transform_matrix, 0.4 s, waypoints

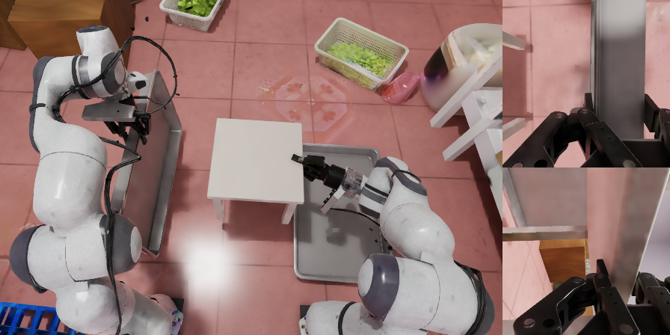R 482 -148 346, 37 93 3, 3 -5 100, 24. L 481 360 415, -31 -9 -95, 0 100 -9, 51. Camera -11 -3 1259, 45 0 -89, 5 -100 3
right matrix: -0.930 0.033 0.366 0.482 0.364 -0.048 0.930 -0.148 0.048 0.998 0.032 0.346; gripper: 0.024
left matrix: -0.949 0.001 -0.314 0.481 0.029 0.996 -0.086 0.360 0.313 -0.090 -0.946 0.415; gripper: 0.051

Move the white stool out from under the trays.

right matrix: -0.926 -0.004 0.378 0.472 0.378 -0.033 0.925 -0.067 0.008 0.999 0.032 0.316; gripper: 0.000
left matrix: -0.949 0.001 -0.314 0.481 0.029 0.996 -0.085 0.360 0.313 -0.090 -0.946 0.415; gripper: 0.010
